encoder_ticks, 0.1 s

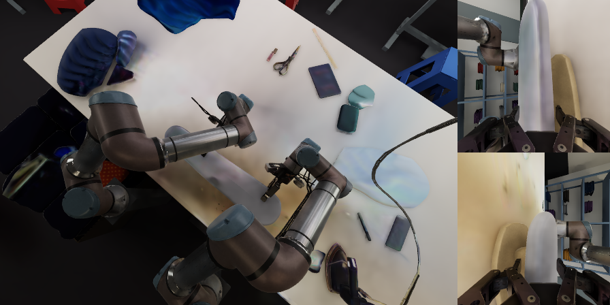R joints 84 -42 68 -52 -95 269, 483 -240 82, -90 2 -44, -44 1 90, 70. L joints 63 -41 67 -55 -113 78, 462 94 83, -90 2 -44, 44 -1 -90, 70. Camera 391 -103 974, 16 13 -98, 64 -76 0
3004,1574,2824,1452,968,5104,70,2762,1581,2813,1424,766,2941,70

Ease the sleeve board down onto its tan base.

3005,1612,2738,1499,970,5104,70,2772,1617,2730,1472,775,2946,70
